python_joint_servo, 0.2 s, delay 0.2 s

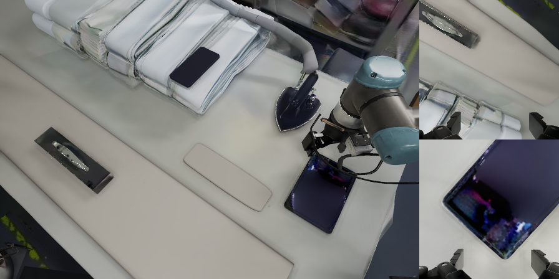R joints 98 -82 132 -140 -90 -2, 388 -330 30, 0 0 -100, -18 98 0, 87. L joints 72 -126 112 -104 -81 -15, 380 582 430, 49 1 -87, -1 100 1, 88. Camera 20 -53 686, 51 7 -85, 7 -100 -4
right.servo_j([1.711, -1.436, 2.303, -2.440, -1.572, -0.037])
right.gripper.move(0.087)
left.servo_j([1.260, -2.196, 1.950, -1.816, -1.415, -0.269])
left.gripper.move(0.088)

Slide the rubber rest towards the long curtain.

right.servo_j([1.791, -1.408, 2.268, -2.428, -1.571, -0.386])
right.gripper.move(0.088)
